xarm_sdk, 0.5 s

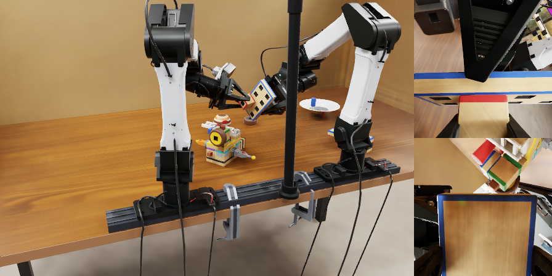R 206 -61 175, -12 95 -29, -70 -29 -66, 63. L 208 -11 187, -27 -89 -37, -65 -12 75, 31. Camera -722 420 517, 87 -30 -40, -33 -95 -1
right.set_servo_cartesian([206.5, -60.7, 175.5, -113.7, 44.2, -9.6])
right.set_gripper_position(561)
left.set_servo_cartesian([207.6, -10.7, 187.0, 116.1, -33.2, -31.7])
left.set_gripper_position(275)

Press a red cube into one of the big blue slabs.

right.set_servo_cartesian([209.5, -62.0, 178.5, -113.1, 43.2, -9.6])
right.set_gripper_position(201)
left.set_servo_cartesian([209.0, -11.0, 192.2, 116.3, -33.9, -31.4])
left.set_gripper_position(458)
